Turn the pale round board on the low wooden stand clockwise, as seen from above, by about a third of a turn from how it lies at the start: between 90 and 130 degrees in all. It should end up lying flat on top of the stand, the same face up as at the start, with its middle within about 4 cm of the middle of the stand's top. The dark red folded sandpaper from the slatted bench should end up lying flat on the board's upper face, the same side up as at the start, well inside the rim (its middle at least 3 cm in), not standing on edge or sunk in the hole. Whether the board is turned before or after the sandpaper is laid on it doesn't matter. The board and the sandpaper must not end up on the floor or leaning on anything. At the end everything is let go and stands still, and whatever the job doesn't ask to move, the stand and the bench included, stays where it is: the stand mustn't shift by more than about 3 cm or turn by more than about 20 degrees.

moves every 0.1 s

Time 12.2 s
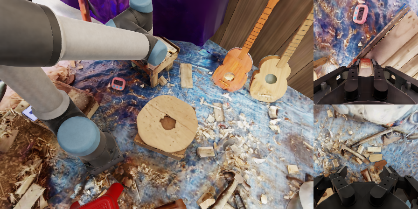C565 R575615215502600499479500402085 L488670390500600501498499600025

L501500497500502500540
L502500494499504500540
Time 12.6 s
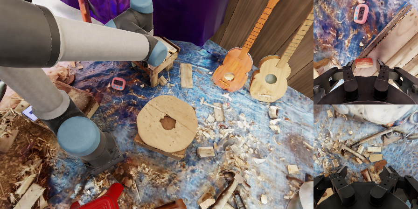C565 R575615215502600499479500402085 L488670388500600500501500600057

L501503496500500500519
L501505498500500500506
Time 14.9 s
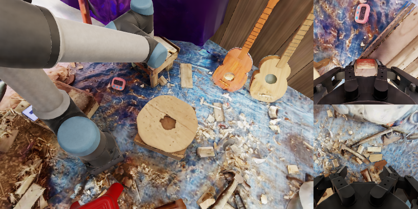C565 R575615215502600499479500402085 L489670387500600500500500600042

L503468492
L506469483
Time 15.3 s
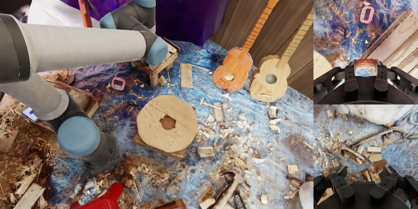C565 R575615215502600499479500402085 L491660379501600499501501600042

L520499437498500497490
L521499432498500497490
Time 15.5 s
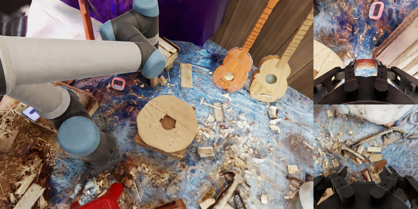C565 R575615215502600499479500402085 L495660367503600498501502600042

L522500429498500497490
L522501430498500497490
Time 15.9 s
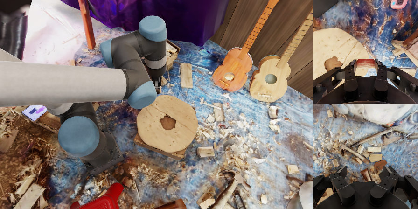C565 R575615215502600499479500402085 L503662344506600495501505600042

L512527462
L509532469
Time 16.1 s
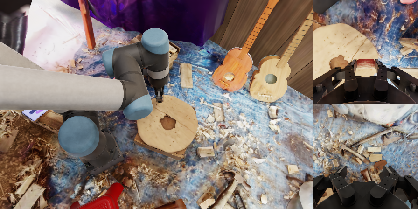C565 R575615215502600499479500402085 L505667337507600495501505600042

L505530481
L503524487
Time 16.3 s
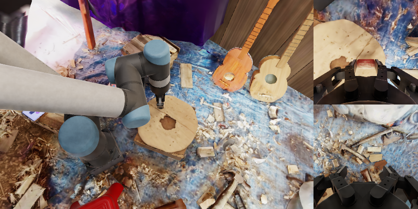C565 R575615215502600499479500402085 L506672333507600495501505600042

L501512495
L500506498
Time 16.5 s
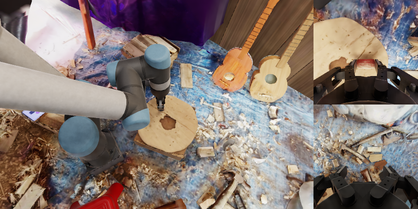C565 R575615215502600499479500402085 L506674332507600495501505600042

hold
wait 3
L499504500
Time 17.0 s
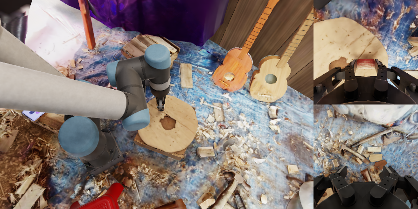C565 R575615215502600499479500402085 L506675332507600495501505600042

L500508500
L500511500
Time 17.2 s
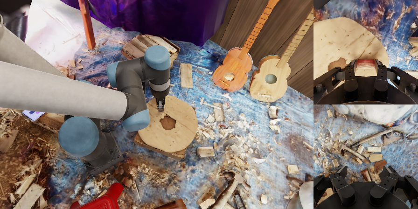C565 R575615215502600499479500402085 L506676332507600495501505600042

L501511500
L500507499
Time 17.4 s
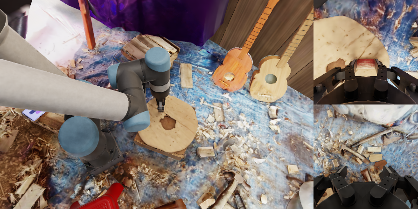C565 R575615215502600499479500402085 L507678332507600495501505600042

L500504499
L500501500500500500520
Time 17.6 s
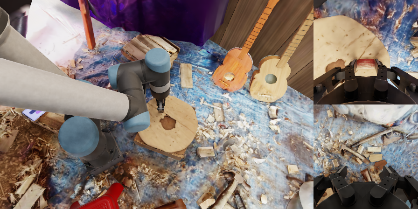C565 R575615215502600499479500402085 L507678332507600495501505600042

L500500500500500500520
L500500500500500500520
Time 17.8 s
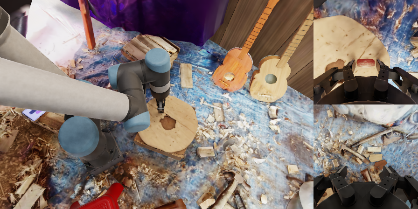C565 R575615215502600499479500402085 L506678332507600495501505600056

L500500500500500500512
hold
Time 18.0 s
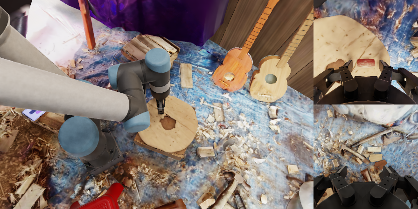C565 R575615215502600499479500402085 L507678332507600495501505600062

hold
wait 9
L500490500500500500523
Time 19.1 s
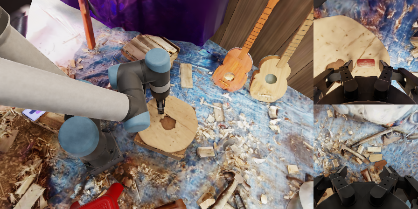C565 R575615215502600499479500402085 L506678332506600495501505600062

L500480500500500500523
L500462500500500500523
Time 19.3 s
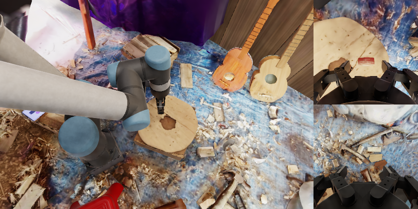C565 R575615215502600499479500402085 L506674332506600495501505600080

L500452500500500500510
L501445500
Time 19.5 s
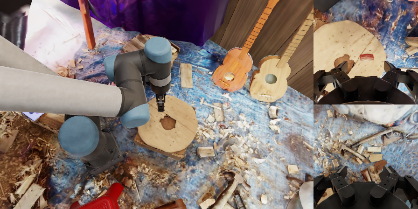C565 R575615215502600499479500402085 L506665332506600495501505600085

L501446500
L501459500
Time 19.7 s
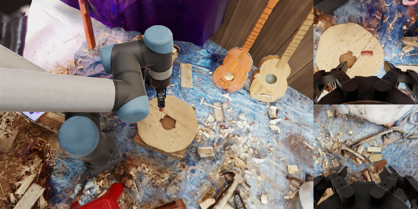C565 R575615215502600499479500402085 L506656332506600495501505600085

L501471500
L501487500
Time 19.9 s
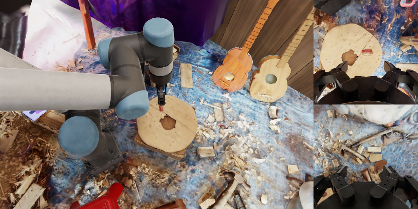C565 R575615215502600499479500402085 L506652332506600495501505600085

L501493500
hold
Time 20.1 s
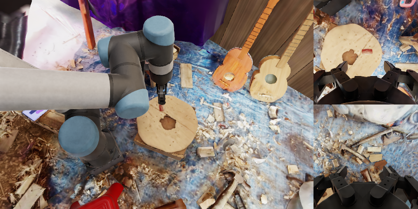C565 R575615215502600499479500402085 L506651332506600495501505600085

hold
hold
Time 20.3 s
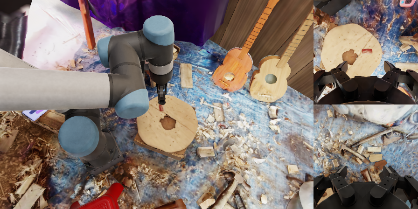C565 R575615215502600499479500402085 L506651332506600495501505600085

hold
hold
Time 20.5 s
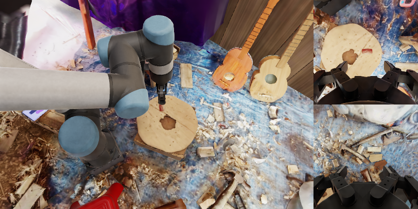C565 R575615215502600499479500402085 L506651332506600495501505600085

hold
hold
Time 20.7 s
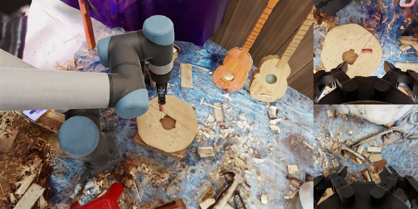C565 R575615215502600499479500402085 L506651332506600495501505600085

hold
hold
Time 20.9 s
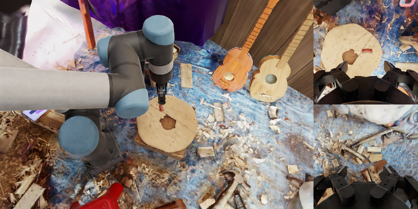C565 R575615215502600499479500402085 L506651332506600495501505600085

hold
hold
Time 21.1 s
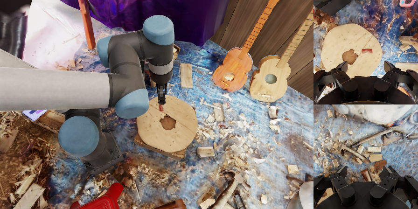C565 R575615215502600499479500402085 L506651332506600495501505600085

done
